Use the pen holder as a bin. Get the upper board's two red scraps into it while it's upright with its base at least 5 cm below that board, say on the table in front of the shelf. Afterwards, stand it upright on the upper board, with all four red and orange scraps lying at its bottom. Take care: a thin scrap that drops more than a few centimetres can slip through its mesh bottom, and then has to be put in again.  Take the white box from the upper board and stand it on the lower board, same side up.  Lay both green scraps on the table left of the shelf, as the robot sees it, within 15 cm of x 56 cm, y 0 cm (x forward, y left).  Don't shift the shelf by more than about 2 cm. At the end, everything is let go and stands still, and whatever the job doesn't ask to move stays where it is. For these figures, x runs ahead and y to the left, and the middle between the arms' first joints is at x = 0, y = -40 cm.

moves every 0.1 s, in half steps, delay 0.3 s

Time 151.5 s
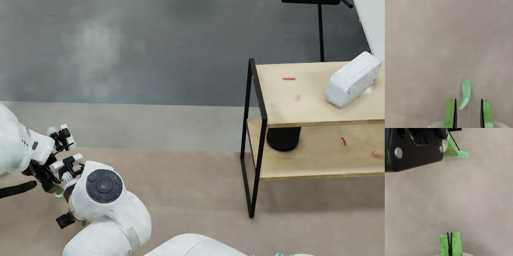C545 R429761432466585540576500565005e536683328 L414760453527595515550500413024e406644338

R498508502512500507497 L504514504500504500500
R494512504519500513497 L510526507502508500500
R496518502519502513497 L510526509502508500500
R498514502512502509497 L506518508502506500500
R498508506510500509497 L504510504
R500514502510500507497 L504512502
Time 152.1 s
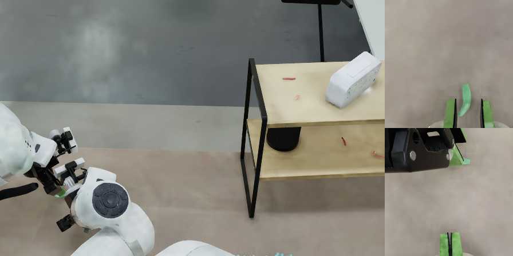C545 R428763432460578548576499565005e535683327 L415764454527595514546500411024e407645340

R500514500508500506497 L504512504500502500500
R500506500 L502512504
L502512502
R502496500 L502512502
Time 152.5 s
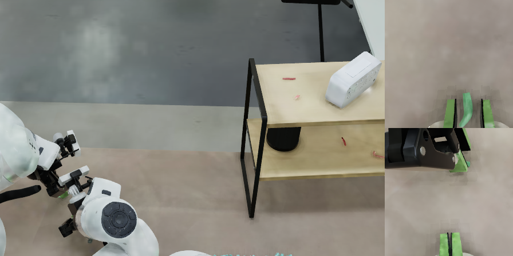C545 R428766433456572553577499564005e534685326 L416767454527595514545500410024e409647342

L502506502
hold
L500502500500502500475
L500504500500502500475
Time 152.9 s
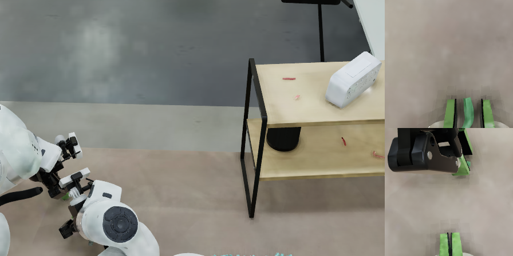C545 R428766433456572554577499564005e534686325 L416769455527595514544500410024e409647344

L500504500500500500479
L502504498500500500489
L502504498500500500490
L502504498500500500490
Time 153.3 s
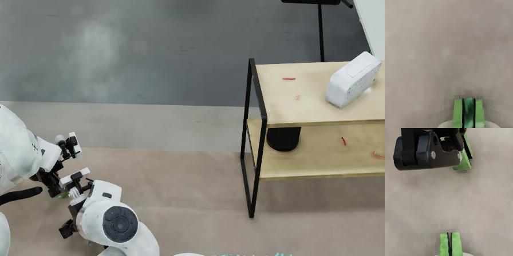C545 R428766433456572554577499564005e534685325 L416769455527595514544500410010e409648344

L502504498500500500490
L502504498
L502504498
L502504498
R500500500500500500518 L492482496
R500498500500500500518 L484462495
R500498500500500500516 L464472492
R500498500500500500507 L453496488
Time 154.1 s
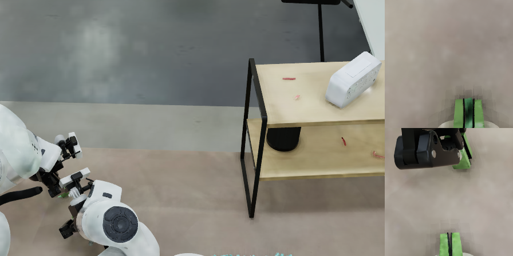C545 R428766433456572554577499564006e534685325 L416768455528595514544500410010e409647344

L468516492
R502486498 L494510500
R504474496 L504504502
R506470492 L498508502
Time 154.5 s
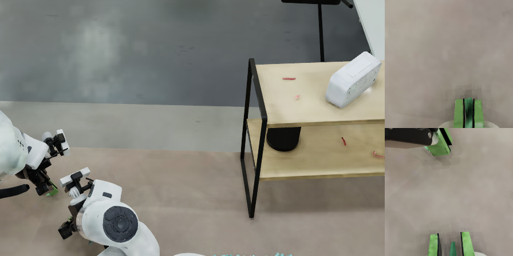C545 R428765433456572554577499564023e534685325 L409765453527595513544500410010e406646342

R506478494 L496506500
R504488496 L498504500
R502488498 L498504500
R502488498 L498504502
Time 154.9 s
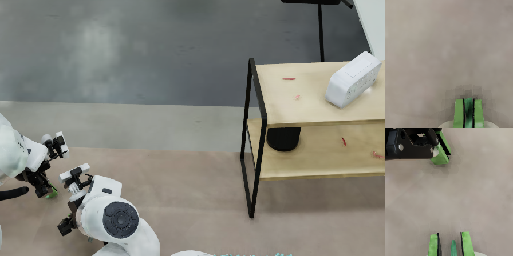C545 R428760432456572554577499564023e535682324 L409767453527595513544500410010e407647343

R504486496 L498504502
R504488496 L498504502
R502492498
hold
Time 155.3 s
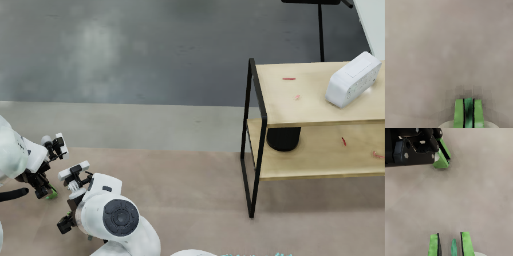C545 R429757432456572554577499564023e535680323 L408768453527595513544500410010e407647343

hold
hold
hold
hold
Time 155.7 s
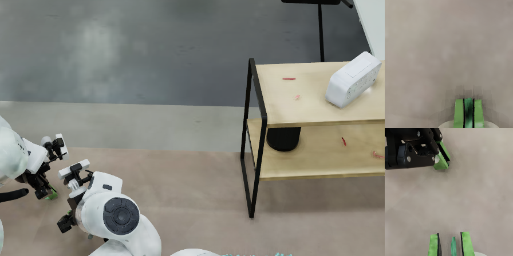C545 R429756431456572554577499564023e536678322 L408769454527595514544500410010e407647344

R520480507500498500500 L500498500500500500518
R543460512500494500500 L500498500500500500518
R559446515498492500500 L500498498500500500518
R538466506498494500500 L500498498500500500508
R530474505500494498500
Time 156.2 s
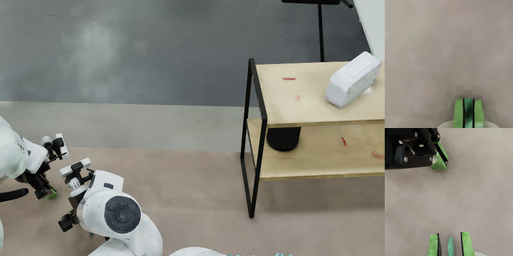C545 R431754432456572554576499565023e537677323 L408768454527595514544500410014e407647344

R536470506500492498500
R555450513498492500500
R542462508498494500500 L500498498
R542462506498492500500 L508454498500500498540
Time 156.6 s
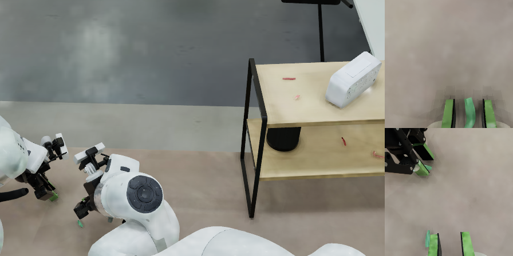C545 R440746435454572551573498568023e545667325 L408768454527595514544500410027e407647343

R555452511500488500500 L516408497502502494540
R583424524498488500500 L552396497503502486540
R585422518496488498500 L578426498505502480540
R569434513498486498500 L600450505509504478538
